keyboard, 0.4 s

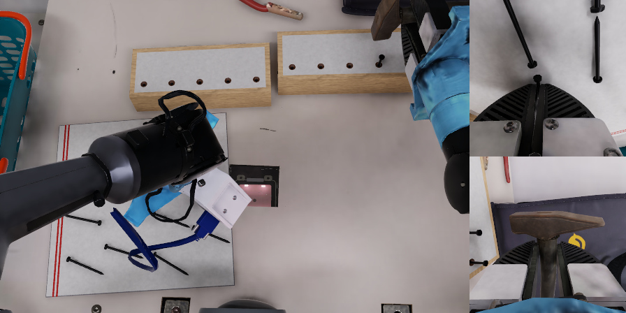R 181 561 406, -11 19 98, 7 -98 20, 20. L -145 691 252, -27 94 21, -58 2 -81, 2. Camera 708, -7 93 37, 100 7 0

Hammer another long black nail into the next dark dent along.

R> x20 L> d5 r20 w2 i4 l5 x2
